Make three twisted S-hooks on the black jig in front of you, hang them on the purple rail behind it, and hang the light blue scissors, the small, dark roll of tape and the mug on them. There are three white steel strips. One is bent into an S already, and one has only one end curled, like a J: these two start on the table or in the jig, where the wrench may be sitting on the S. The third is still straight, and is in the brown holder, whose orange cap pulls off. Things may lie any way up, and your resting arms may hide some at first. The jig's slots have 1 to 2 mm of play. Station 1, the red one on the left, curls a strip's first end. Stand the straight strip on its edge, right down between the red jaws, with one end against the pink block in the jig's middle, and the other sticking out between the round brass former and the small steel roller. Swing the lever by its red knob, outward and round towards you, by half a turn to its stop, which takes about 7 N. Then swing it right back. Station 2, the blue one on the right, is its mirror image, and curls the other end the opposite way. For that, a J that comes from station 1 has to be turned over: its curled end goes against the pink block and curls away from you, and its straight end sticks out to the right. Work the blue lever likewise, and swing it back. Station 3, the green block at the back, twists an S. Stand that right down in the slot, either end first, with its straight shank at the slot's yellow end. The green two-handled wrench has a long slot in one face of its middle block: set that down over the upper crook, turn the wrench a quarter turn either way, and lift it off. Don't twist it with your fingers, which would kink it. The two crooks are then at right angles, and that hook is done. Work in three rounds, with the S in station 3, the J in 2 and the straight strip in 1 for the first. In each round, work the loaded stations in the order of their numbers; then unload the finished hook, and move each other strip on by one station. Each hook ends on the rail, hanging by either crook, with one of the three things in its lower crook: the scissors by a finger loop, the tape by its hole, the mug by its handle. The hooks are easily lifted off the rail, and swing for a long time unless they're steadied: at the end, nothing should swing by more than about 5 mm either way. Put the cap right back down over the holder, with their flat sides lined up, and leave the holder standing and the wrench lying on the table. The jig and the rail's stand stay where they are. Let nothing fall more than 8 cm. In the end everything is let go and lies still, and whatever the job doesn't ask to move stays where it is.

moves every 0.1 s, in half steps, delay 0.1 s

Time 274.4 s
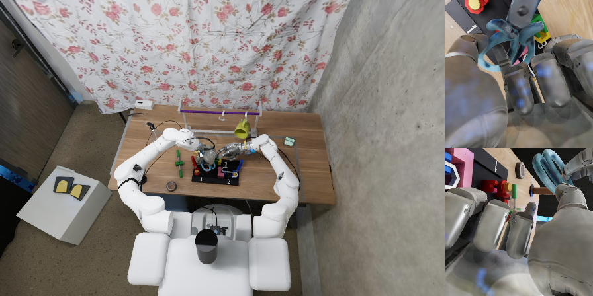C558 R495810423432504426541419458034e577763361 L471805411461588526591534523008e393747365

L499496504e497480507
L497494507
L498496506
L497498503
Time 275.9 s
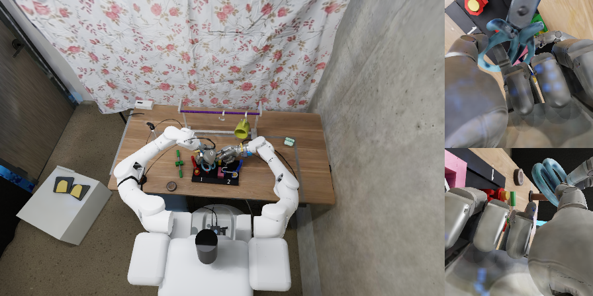C558 R491811419434503425542419460034e578765359 L471804412460588526591535521008e393745367

R490502487e515492497
R491504485
R489500486
R492500491
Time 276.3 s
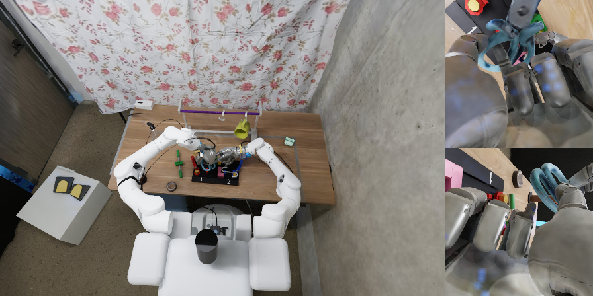C558 R489811417434503425542419459034e580764358 L471804412460588526591535521008e393745367

R497502495499500502468
R500502497499500502468
hold
hold
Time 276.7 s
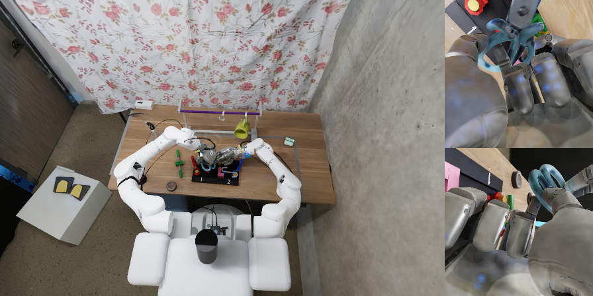C558 R488811416434503425543419459007e580765358 L471804412460588526591535521008e393745367

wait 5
L502498501500500500517
L502498501500500500517
L499500502500500500509
L500500500
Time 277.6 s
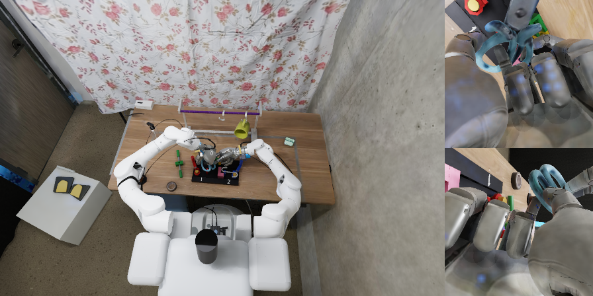C558 R488812415434502425543419460007e580765358 L471804412460588526591535521018e393745367

hold
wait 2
L511478493
L521456486
R498496496493506505496 L512440489501496496500
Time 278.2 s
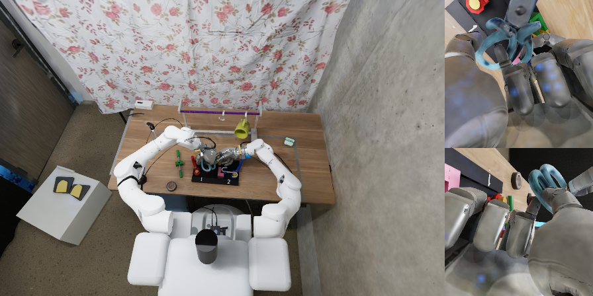C558 R488812415434502425543419460007e580765357 L472801411460588525591535521019e392743367

R498492490487510510496 L494436495502492494500e471452492
R500494484482510513496 L461446507502486491500e450450473
R500494484479510514496 L439454512500482490500
R498494486479510514496 L426462515500478490500
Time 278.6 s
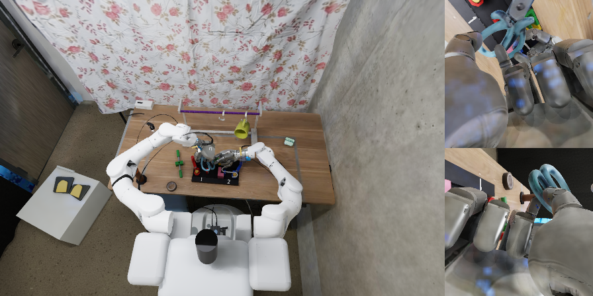C558 R487810414430490430547419465007e582767354 L470790410464590523591530527019e387736365

R499496492488506508496 L457476509501486493500
R499496494488508508496 L458478505499490494500
R498490496483512512496e513506484 L449472500499492494500
R498492493479512514496e509510482 L434464506501490496500
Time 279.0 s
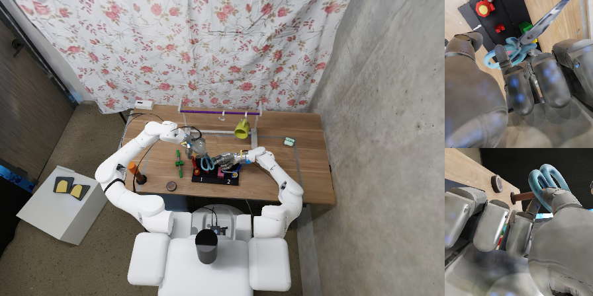C558 R487808413427477436551419471007e583770351 L460784411467592519590525535019e380732357

R495494493475512516496 L439464505500492497500
R494490498471514520496 L445464504
R493486505470516522496 L466476504
R492486509470518522496 L486490504
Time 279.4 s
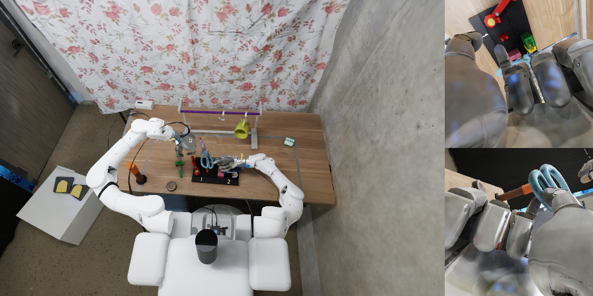C558 R486805413425457449559421480007e584773347 L449778412468593518589524539019e375728352

R492486514471518520496
R492486514470516522496
R492484519470516522496
R493486525470516522496
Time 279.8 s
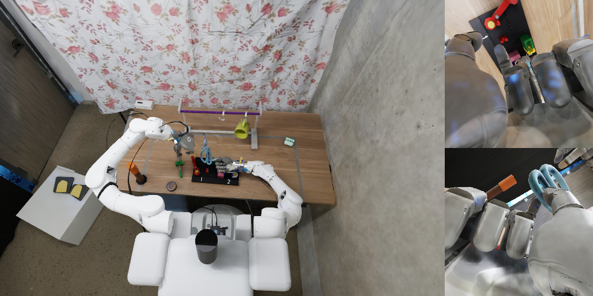C558 R485802416428437470568428489007e582778342 L448777412467593518589524539019e375727351

R492486529470516522496
R492486532470518522496
R495488535469518519496
R494486536470516522496
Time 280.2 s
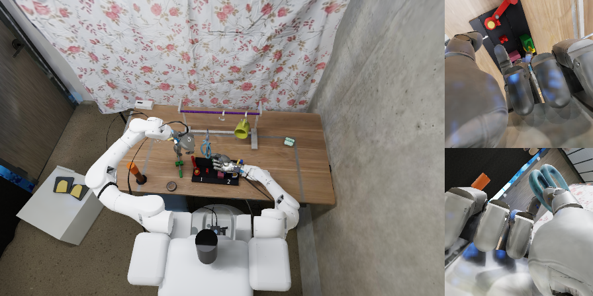C558 R483799423437423494577437495007e579782338 L448777412467593518589524539019e375727351

R494484539471516523496
R495488542470516522496
R496490543469518519496
R495486545470518522496
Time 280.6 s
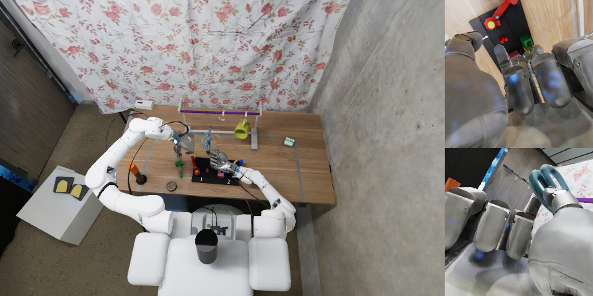C558 R481796432450416519586448498007e574786335 L448777412467593518589524539019e375727351

R496486546471516523496 Le502510501
R496488546471516523496 Le502510501
R498488550470518522496 L503502497
R499490548471518520496 L501502498
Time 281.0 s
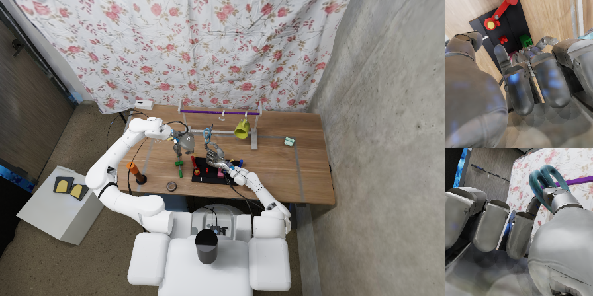C558 R480794442467416543592462497007e568790331 L448777412467593518589524539019e375728351

R502490548471516520496
R504490549471516523496
R504492549471518523496
R504494549470518522496
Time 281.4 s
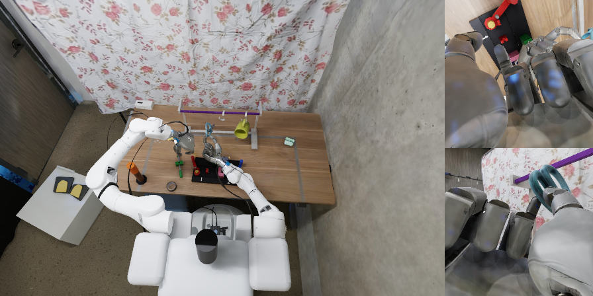C558 R480792453485424563596475492007e561793329 L448777412467593518589524539019e375728351

R505494548470518522496
R508494548472518521496e444508490
R506496528484510513496
R511498524486510511496
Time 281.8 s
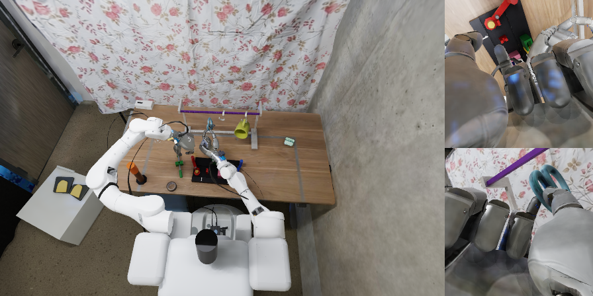C558 R480792462503437578598486485007e551795327 L448777412467593518589524539019e375728351

R515504530482512513496
R504496527483510515496
R511494519491506508496
R516494513
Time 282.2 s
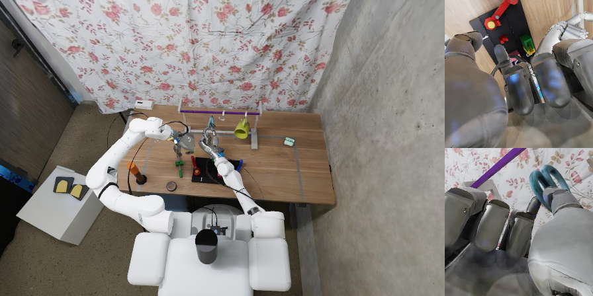C558 R482793467513447584598492480007e546795327 L448777412467593518589524539019e375728351

R518492512499502502496
R516492513
R514490511
R515490510499500502496
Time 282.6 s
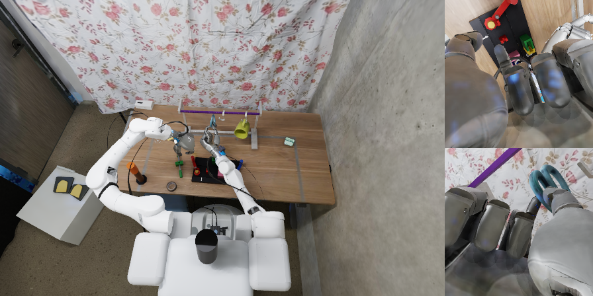C558 R485792469514449585597492479007e546795327 L448777412467593518589524539019e375728351

R514494508
R509492505
R503494503
R502494501
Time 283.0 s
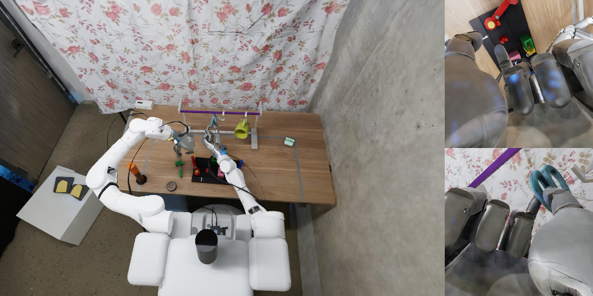C558 R486792470515450585597493479007e546794328 L448777412467593518589524539019e375728351

R502496501
R502496501
R502496501
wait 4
R504498498502502501496
R511498496503504503496
R517502495
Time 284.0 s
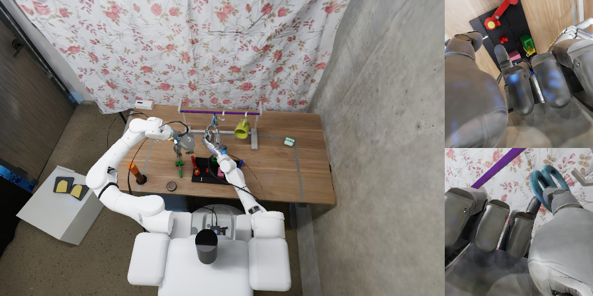C558 R487790470516449584597494478007e547794328 L448777412467593518589524539019e375728351

R522508495
R527508496
R527508496
R524508496498500499496
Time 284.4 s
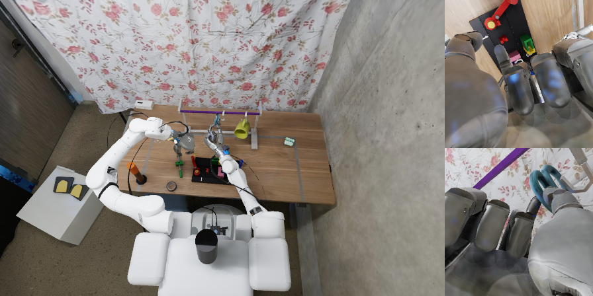C558 R491790470517448584597494477007e548795326 L448777412467593518589524539019e375728351

R524510496
R524508496497502500496
R524510496
R518516497493500499496
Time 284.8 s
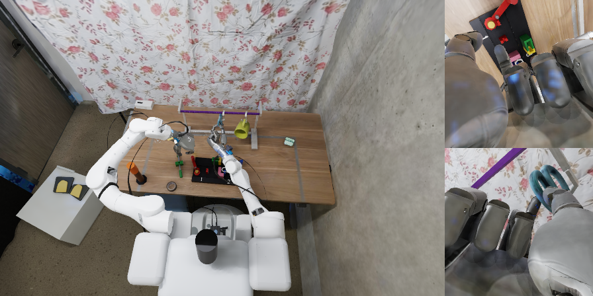C558 R496791470517449584597494477007e551795325 L448777412467593518589524539019e375728351

R514524498486500499496
R510524503486500504496
R507520508488502511496
R503516505492502507496
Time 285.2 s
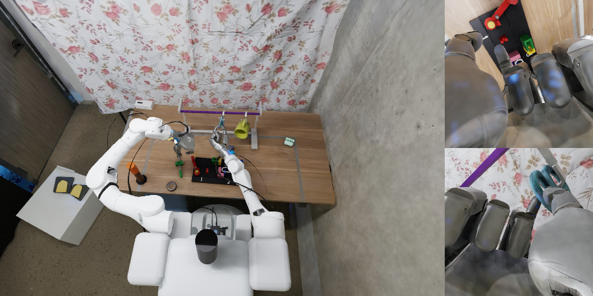C558 R499794470518456588597494477007e551796324 L448777412467593518589524539019e375728351

R502516504493500505496
R502518504495500506496
R502514504496500505496
R500512500502500501496
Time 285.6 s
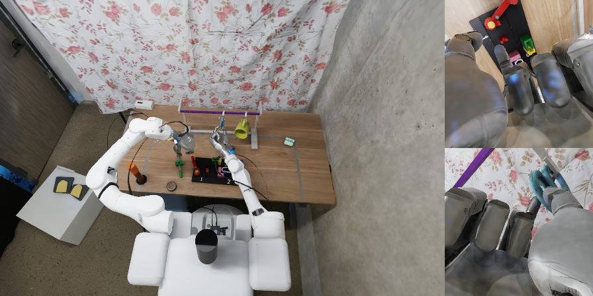C558 R499797471520460590597497477007e550796324 L448777412467593518589524539019e375728351

R500508497
R499514494504500498496
R498514493507500498496
R498518490508500496496
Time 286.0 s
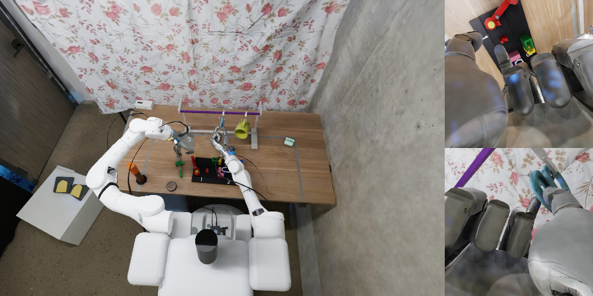C558 R499798471520457588597499477007e550795325 L448777412467593518589524539019e375728351

R496516492508500496496
R497512495
R497508497
R498504499
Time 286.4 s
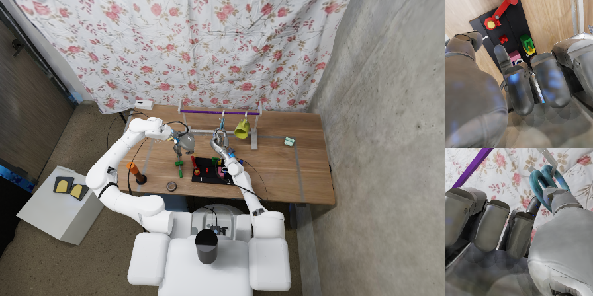C558 R499799469519453586597498477007e551795325 L448777412467593518589524539019e375728351

R498504499
R498504499
R498504499
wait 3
R500502500500500500514
R500502500500500500505
hold
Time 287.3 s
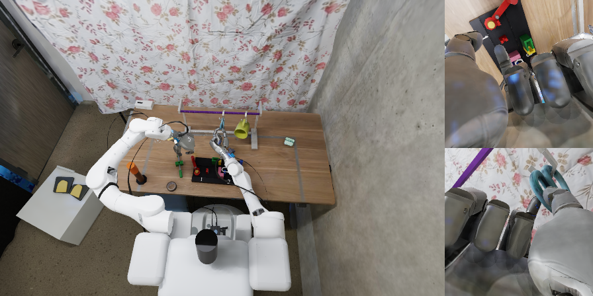C558 R499800469519453586597498477009e551795325 L448777412467593518589524539019e375728351

hold
hold
hold
hold
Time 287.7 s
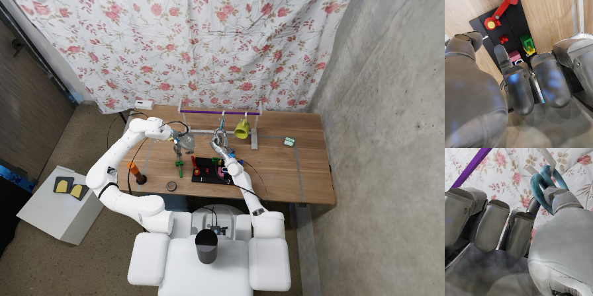C558 R499800469519453586597498477009e551795325 L448777412467593518589524539019e375728351

R500500500500500500510
R500500500500500500510
hold
hold
hold
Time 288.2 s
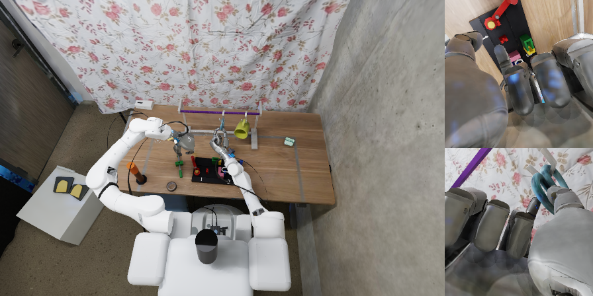C558 R499800469519453586597498477015e551795325 L448777412467593518589524539019e375728351

hold
R500500500500500500514
R500500500500500500514
R500500500500500500507
